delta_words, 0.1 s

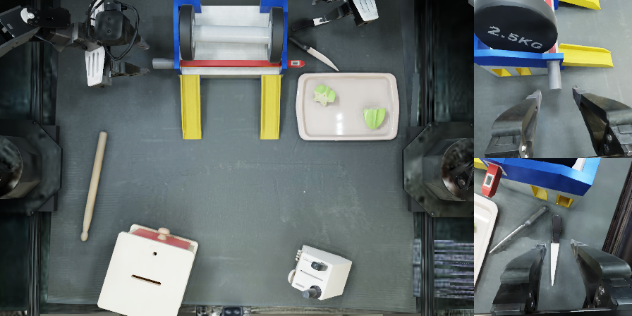R 184 786 329, -50 85 -16, -35 -3 94, 30. L -176 760 220, 69 72 -4, 0 -6 -100, 41. Camera 854, 1 100 3, 100 -1 0

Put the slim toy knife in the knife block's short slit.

R right 2 down 8 away 2 tipnear 1 close 1 L right 0 tipaway 0 open 1
